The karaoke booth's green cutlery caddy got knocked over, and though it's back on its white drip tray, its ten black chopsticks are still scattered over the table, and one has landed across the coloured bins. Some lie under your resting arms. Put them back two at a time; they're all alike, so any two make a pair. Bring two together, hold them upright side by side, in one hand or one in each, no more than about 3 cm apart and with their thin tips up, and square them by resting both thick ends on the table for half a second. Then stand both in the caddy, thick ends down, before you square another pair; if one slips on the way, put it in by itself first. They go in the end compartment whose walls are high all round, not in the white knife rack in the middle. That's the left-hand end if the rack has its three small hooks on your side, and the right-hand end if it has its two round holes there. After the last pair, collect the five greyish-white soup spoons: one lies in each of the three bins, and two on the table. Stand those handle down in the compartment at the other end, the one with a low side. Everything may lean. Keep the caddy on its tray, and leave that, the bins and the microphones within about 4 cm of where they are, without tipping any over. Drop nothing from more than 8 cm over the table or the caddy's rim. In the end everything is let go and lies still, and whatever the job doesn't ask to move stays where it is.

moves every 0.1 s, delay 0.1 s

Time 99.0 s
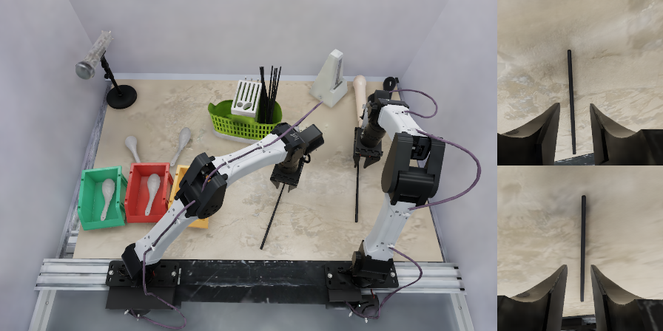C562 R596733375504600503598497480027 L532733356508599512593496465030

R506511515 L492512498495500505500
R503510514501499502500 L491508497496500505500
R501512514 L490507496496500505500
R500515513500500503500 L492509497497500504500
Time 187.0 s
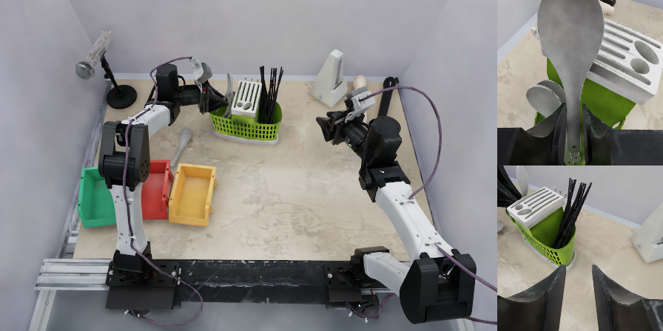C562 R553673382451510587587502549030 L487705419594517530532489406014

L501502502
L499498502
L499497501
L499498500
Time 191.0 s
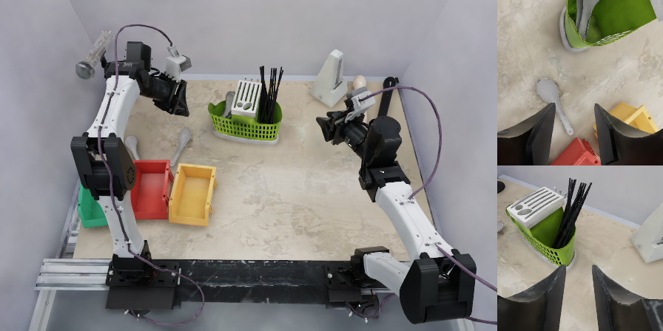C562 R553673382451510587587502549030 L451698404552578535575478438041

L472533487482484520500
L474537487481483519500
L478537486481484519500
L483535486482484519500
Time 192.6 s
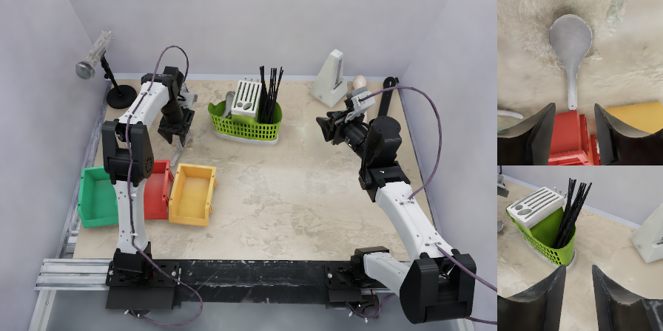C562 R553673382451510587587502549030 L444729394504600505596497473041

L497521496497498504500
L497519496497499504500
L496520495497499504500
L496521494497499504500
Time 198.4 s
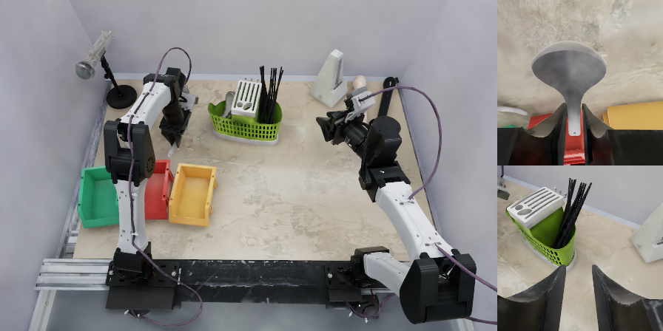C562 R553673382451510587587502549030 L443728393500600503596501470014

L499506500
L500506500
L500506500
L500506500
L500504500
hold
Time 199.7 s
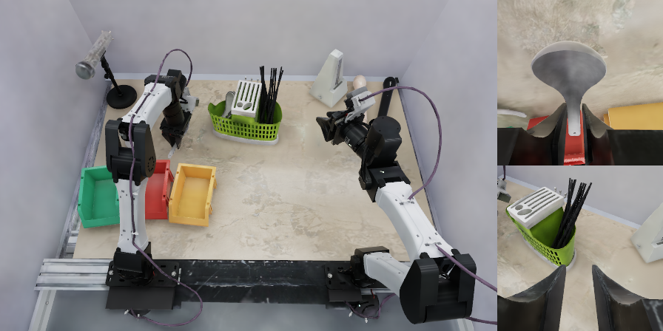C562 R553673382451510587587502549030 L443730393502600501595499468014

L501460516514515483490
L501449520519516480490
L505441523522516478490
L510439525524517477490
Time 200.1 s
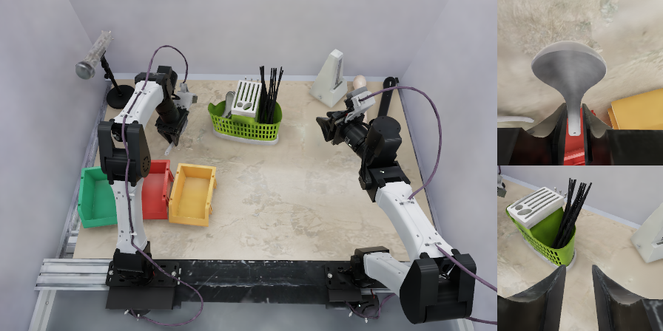C562 R553673382451510587587502549030 L441722395519598508589487456014

L517441526524517478490
L523443526525518478490
L529443525526518478490
L532441524527518478490
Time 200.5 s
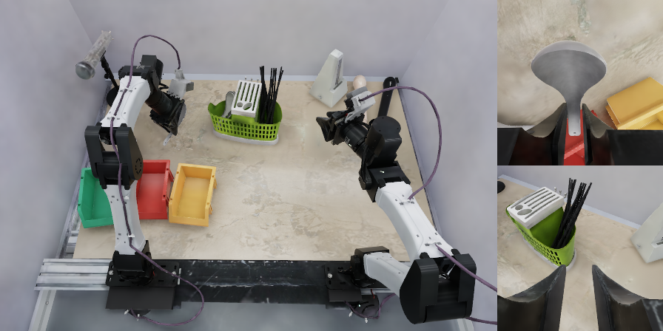C562 R553673382451510587587502549030 L445715399535592516580479444014

L534438523527518478490
L536438523527518478490
L537437521527518478490
L539437520527519478490
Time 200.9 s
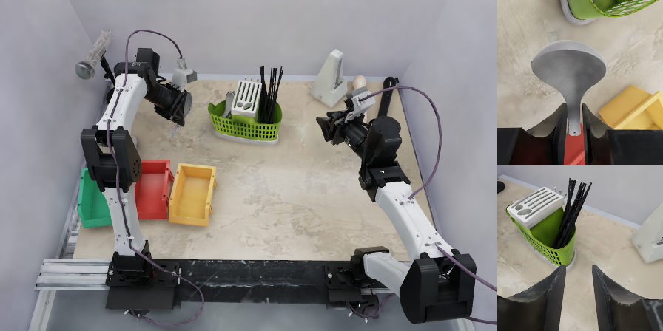C562 R553673382451510587587502549030 L453706403553582522568475431014

L540435518528519478490
L541433517529520477490
L542432516528520477490
L543431514528520477490
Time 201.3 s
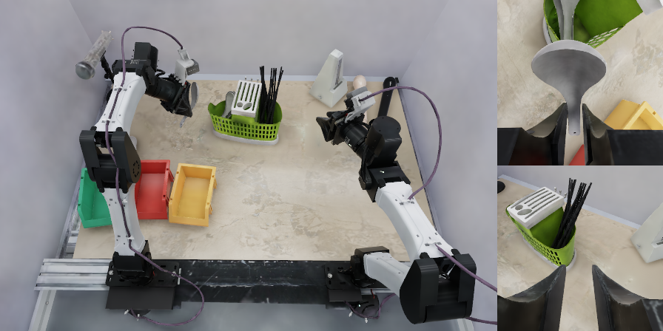C562 R553673382451510587587502549030 L460699406568568525555475420014

L542432516528519478490
L541439516526518479490
L542450520523515483490
L544461524521512486490
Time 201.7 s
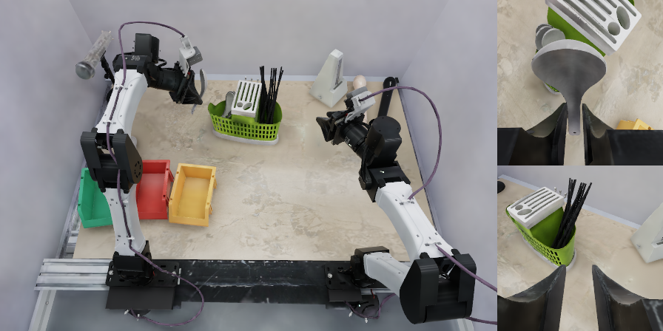C562 R553673382451510587587502549030 L470686410581552527541483410014

L545483526517509490490
L544502526512507492490
L535516522509505494490
L526525518507504494490
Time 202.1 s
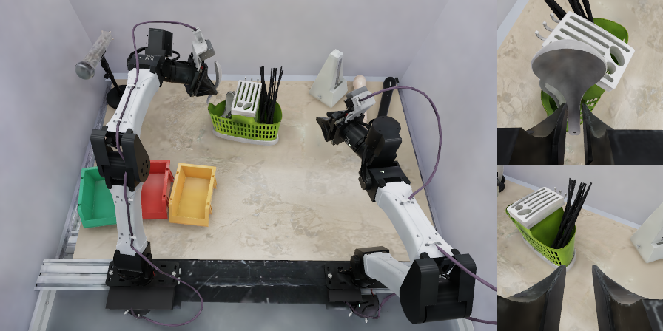C562 R553673382451510587587502549030 L482687416585545526534490406014

L515520512506502495490
L509519510506502496490
L507516508507502496490
L506516506507502496490
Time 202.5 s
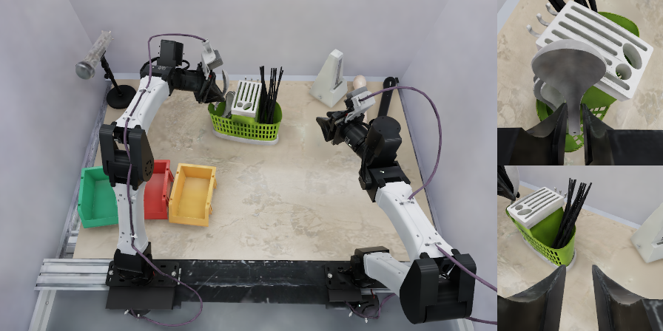C562 R553673382451510587587502549030 L484699417586545525533489406014

L506512505506502496490
L506505505506502496490
L506499507507502496490
L506501505506502497490
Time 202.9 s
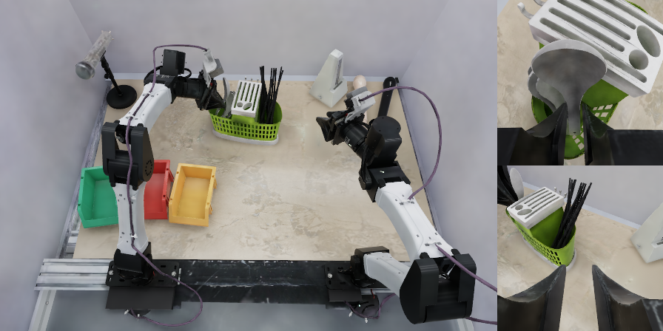C562 R553673382451510587587502549030 L484704417586545525533489406014

L505503503505502497490
L505503503504502497490
L505503502504502497490
L505502502503502497490
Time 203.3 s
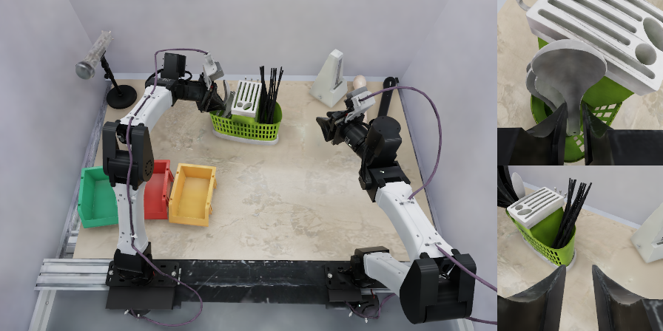C562 R553673382451510587587502549030 L484707417586545525533489406014

L505504501502502497490
L505501501503502497490
L505499502503502497490
L505498502503502497490
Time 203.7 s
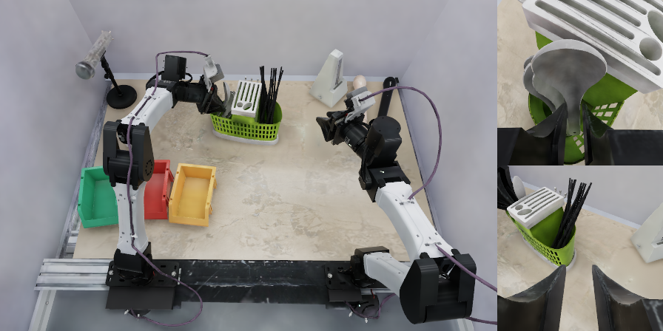C562 R553673382451510587587502549030 L484709417586545525533488406014

L505495503504502497490
L505495503504502497490
L505495503504502497490
L505495502503502497490
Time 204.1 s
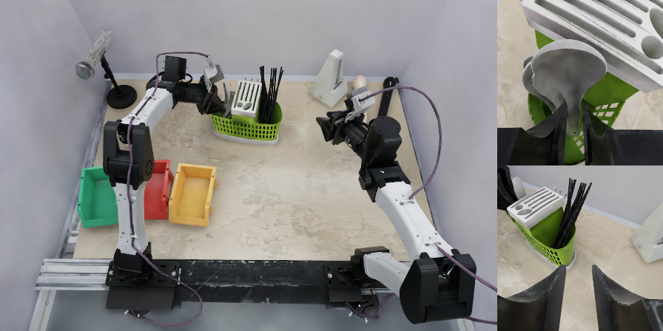C562 R553673382451510587587502549030 L484709417586544526533490406014

L504496500502502498490
L504497499
L503499498
L502500498
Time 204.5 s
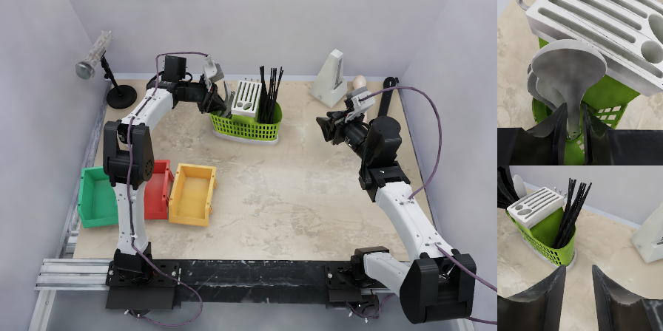C562 R553673382451510587587502549030 L485708418587542526532491406014

L501500498
hold
hold
hold
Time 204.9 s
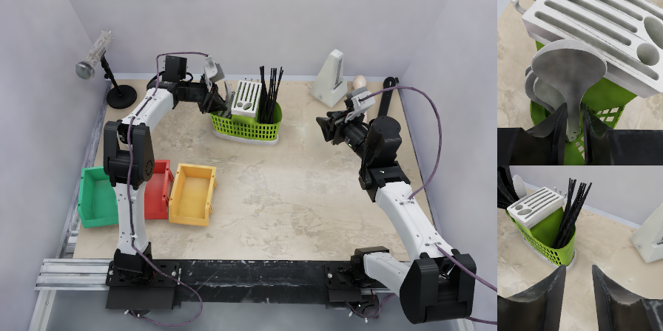C562 R553673382451510587587502549030 L485707418587542525531491405014

L500501499499500500519
L500501499499500500519
L500502499499500500536
L499502499499500500520
L499502499499500500514
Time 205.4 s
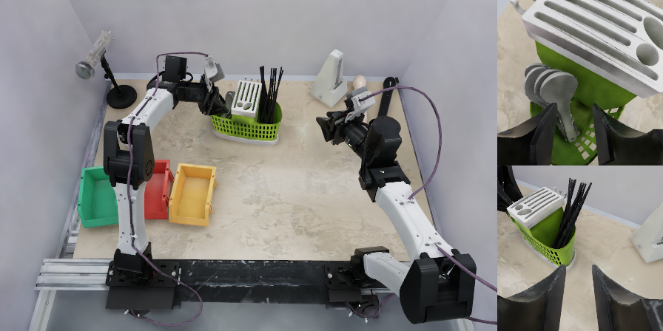C562 R553673382451510587587502549030 L485707417587542525531491405049

L499502500
L496498496
L492493493498501500500
L484480489
L476466488498501501500
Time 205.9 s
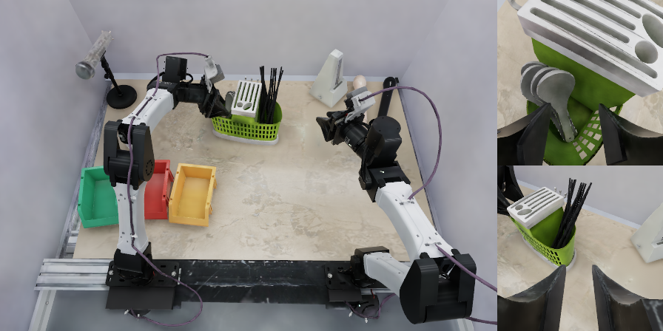C562 R553673382451510587587502549030 L485708416588542522530488405050

L467453490499498502494
L458445490498494503494
L455448490497489504492
L455452488496485506500
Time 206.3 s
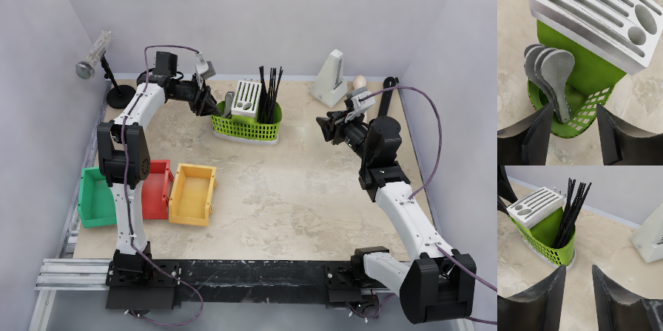C562 R553673382451510587587502549030 L476703414586546522534481408044

L455461488494482508500
L454471489492479510500
L453483488489476511500
L451491486487475512500
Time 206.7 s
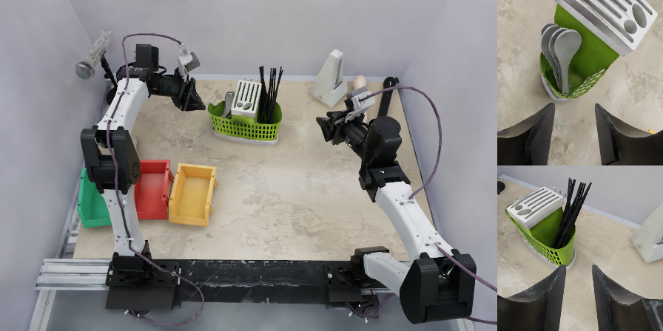C562 R553673382451510587587502549030 L465696411580552531548477416042

L452497485486474512500
L453497485487474512500
L454499486488474512500
L455499486488475512500
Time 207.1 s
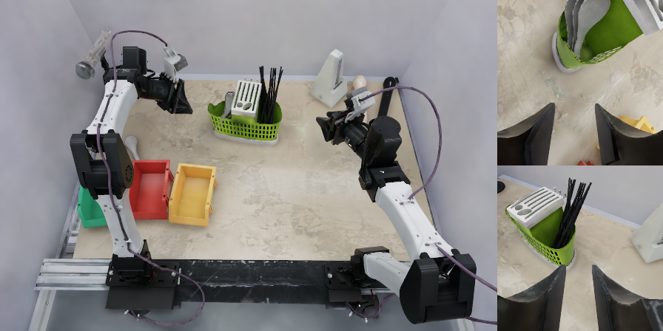C562 R553673382451510587587502549030 L454699408567564537567469432042

L456500487489475512500
L456502486488475512500
L457505485488474512500
L457504485488474512500
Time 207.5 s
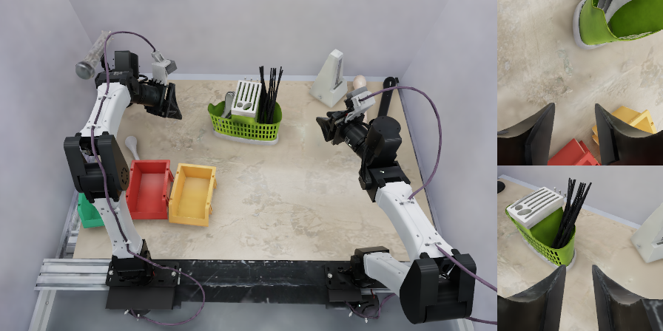C562 R553673382451510587587502549030 L444704404554574539581467452042

L458505485488474513500
L458504485488475513500
L458505485488475513500
L459507484488475513500
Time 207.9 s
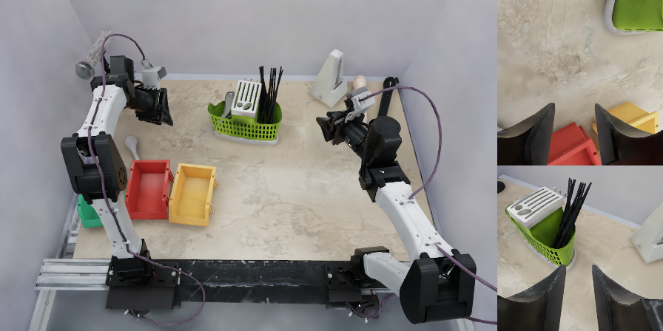C562 R553673382451510587587502549030 L436709401539584538591469474042

L458510483487474513500
L458512482486474513500
L458513482485475513500
L458515482484475513500
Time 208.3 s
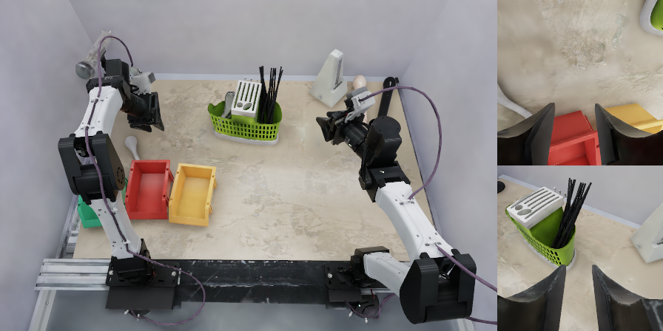C562 R553673382451510587587502549030 L427713398525591534597475497042

L458519482483475512500
L459519483484476512500
L458515487485476513500
L459511490487477513500
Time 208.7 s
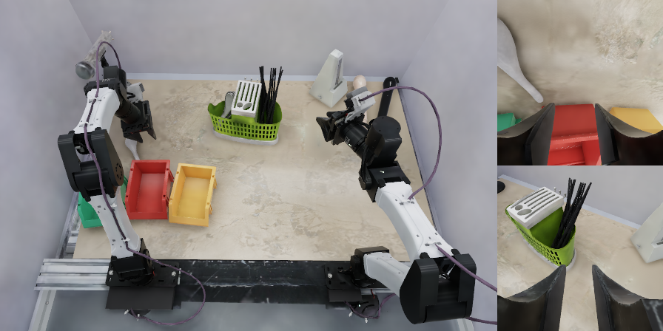C562 R553673382451510587587502549030 L419721393513597521596483520042

L460512494489479513500
L461515494490481512500
L469509494493486510500
L474509497496489509500
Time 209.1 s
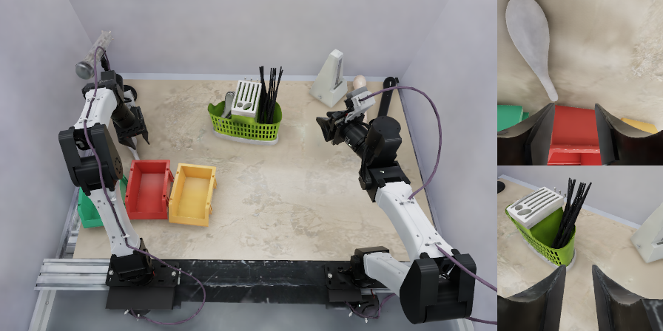C562 R553673382451510587587502549030 L412728391505599512592491537042

L479507499498493508500
L481509501499494508500
L481512501499495507500
L482512500498495507500
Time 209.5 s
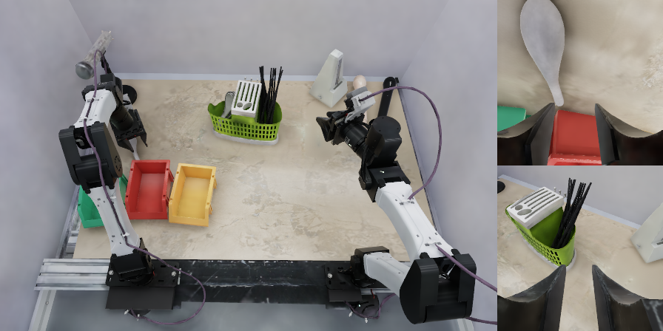C562 R553673382451510587587502549030 L410731392503599511591493541042

L483511498498496507500
L484509497498497507500
L485509496499498506500
L486509496498498506500
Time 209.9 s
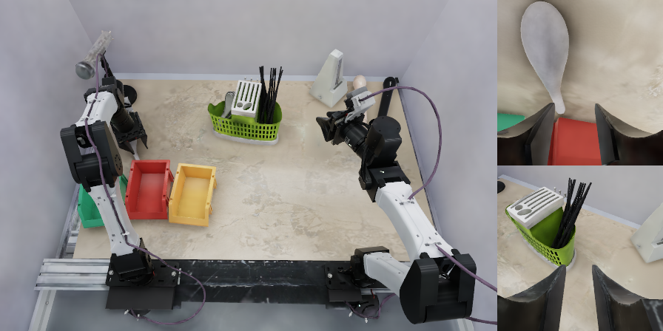C562 R553673382451510587587502549030 L410734391502600509591494542042

L486509496498498506500
L485506497499498506500
L486503497499498506500
L485501497499498506500
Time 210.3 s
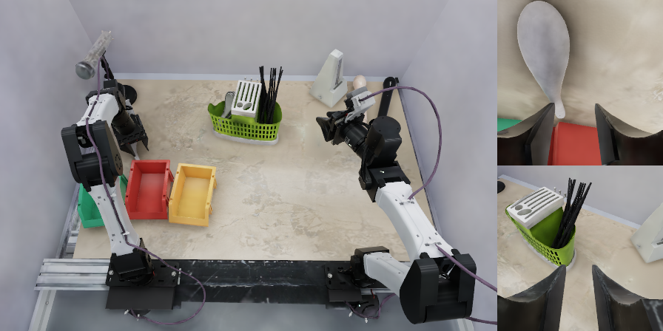C562 R553673382451510587587502549030 L410736391502600508591494542042

L485499498499498506500
L485499498499498506500
L485499498499498506500
L486499499500498506500
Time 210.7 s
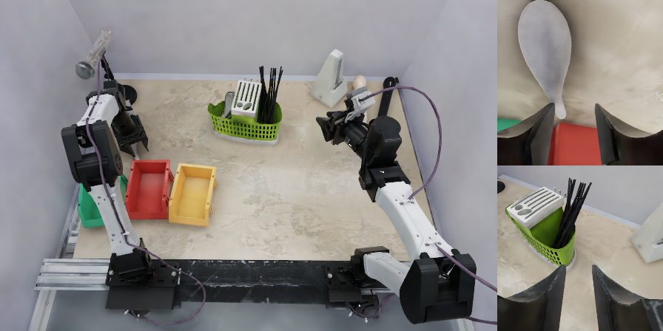C562 R553673382451510587587502549030 L409736390501600508590496543042

L490499499500499504500
L495499500
hold
hold
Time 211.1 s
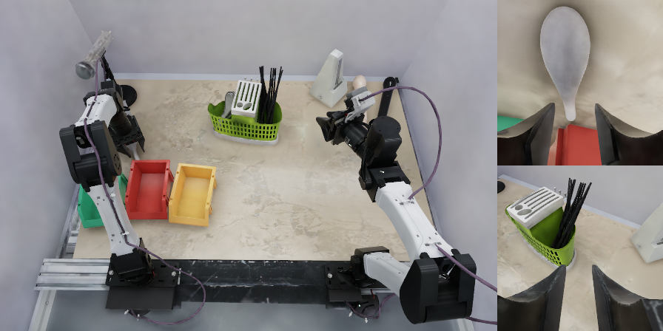C562 R553673382451510587587502549030 L406736390497600508590499544042

L501499501
L502499501
L502499501
L502499501
L502499501
L502499501
L501499501
L501499501
L500503500499500500500
L498508499498501499500
L496513498497501499500
L496517498496501499500
L496517498496500499500
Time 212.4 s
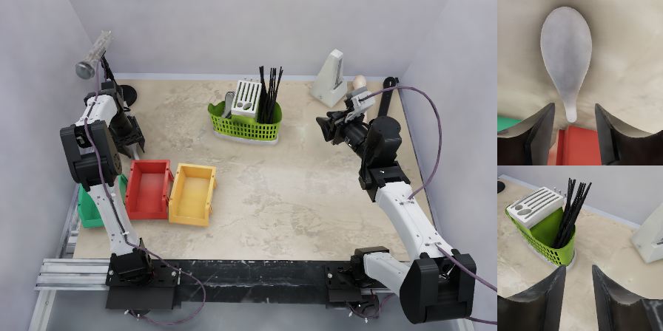C562 R553673382451510587587502549030 L406739389497600505590500544042

L496513500497500499500
L495506502
L495501503
L496500503500500500460
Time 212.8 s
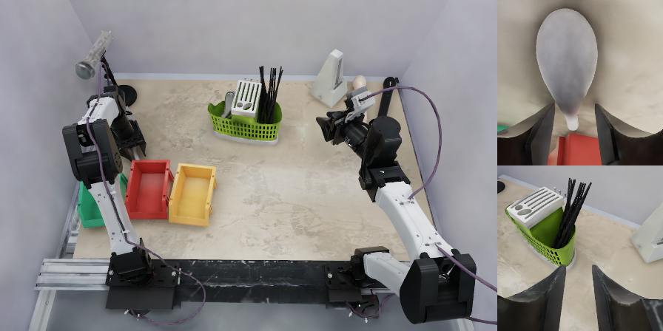C562 R553673382451510587587502549030 L406742389498600503590501544042

L496501503500500500460
L496500503500500500472
L497500501500500500485
L498500499500500500485
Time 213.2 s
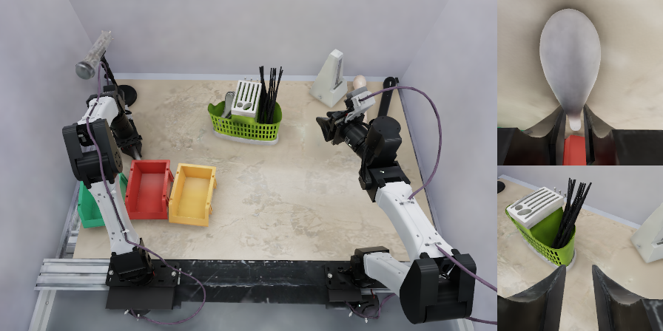C562 R553673382451510587587502549030 L405742390498600503590500544016

L499501499500500500485
L500494498499501500490
L500488498
L498475502
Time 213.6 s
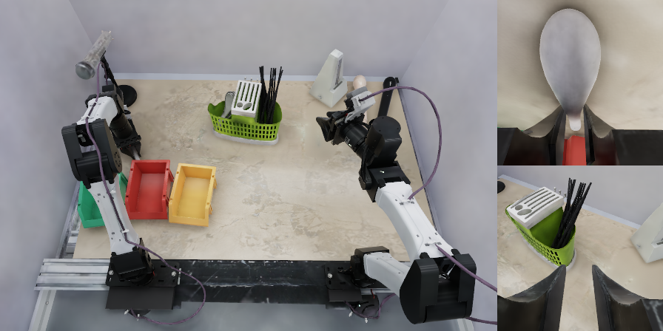C562 R553673382451510587587502549030 L405741390498600504590500544016

L497465506501500500490
L496465508502500500490
L497471505502500500490
L500483498
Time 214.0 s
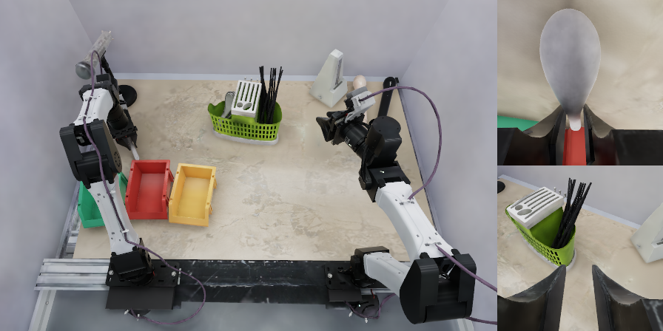C562 R553673382451510587587502549030 L403732395496600509590500543016

L502490495
L502494495
L502495496
L502495498
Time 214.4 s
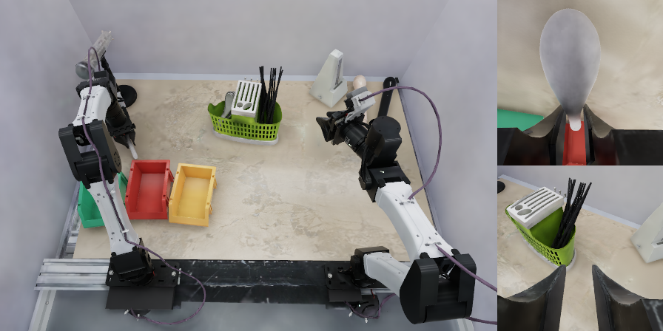C562 R553673382451510587587502549030 L403731394497600507590500543016

L501495498
L501495499
L501496500
L501496500
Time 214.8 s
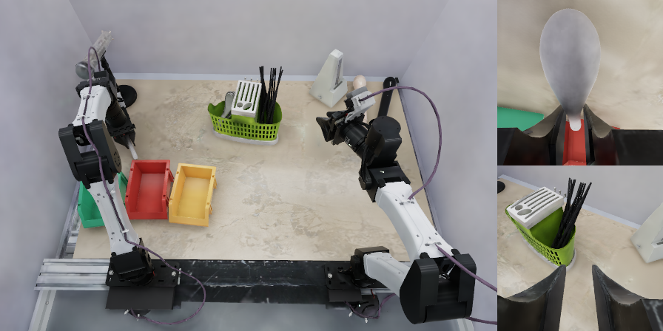C562 R553673382451510587587502549030 L403730394497600507590500543016

L500497500
L500497500
L500497500
L500497500
L500498501
L500498501
L500498501
L500498501
L500498501
L500498501
L503495504503501500490
L505492508506503500490
L513487514510508499490
L520483519514512499490
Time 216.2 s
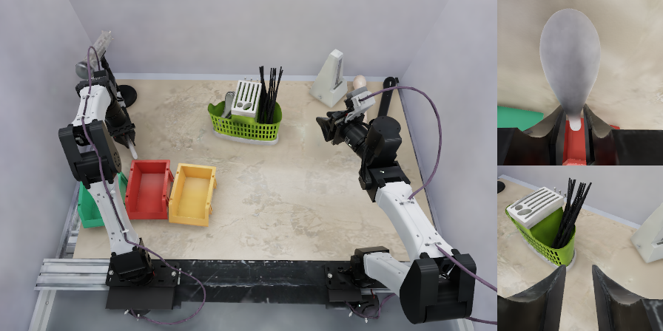C562 R553673382451510587587502549030 L403729394497600509591499542016

L529482523517517498490
L537483525519520498490
L541484525519522497490
L542484525520523497490
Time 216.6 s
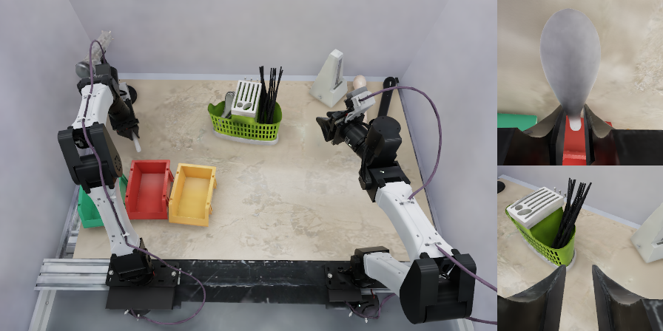C562 R553673382451510587587502549030 L411722399502597524596491527016

L541483524520523497490
L540482523521523497490
L540480521521523497490
L540479520521523497490
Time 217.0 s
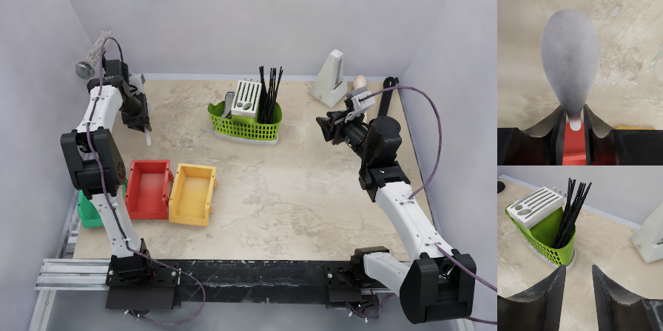C562 R553673382451510587587502549030 L422716403511592538599486505016

L539478519521523496490
L539477518521523496490
L539477516521524496490
L539476514522524496490
